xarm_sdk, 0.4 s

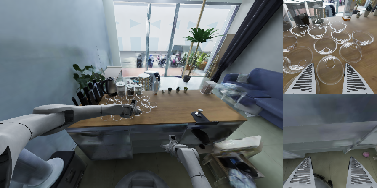R 436 -232 -193, 50 -1 -87, -2 -100 0, 119. L 671 71 33, 69 -17 -70, -23 -97 0, 95. Base. Camera 50 23 657, 84 1 -55, 2 -100 1
right.set_servo_cartesian([436.1, -231.8, -192.8, 179.9, -30.0, -1.3])
right.set_gripper_position(844)
left.set_servo_cartesian([671.4, 70.7, 32.5, 179.9, -45.3, -13.4])
left.set_gripper_position(676)
base.move(0.0, 0.0, 0.0)

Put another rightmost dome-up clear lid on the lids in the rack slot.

right.set_servo_cartesian([436.1, -231.8, -192.7, 179.9, -30.0, -1.3])
left.set_servo_cartesian([676.7, 66.4, 21.7, 180.0, -44.9, -13.7])
left.set_gripper_position(681)
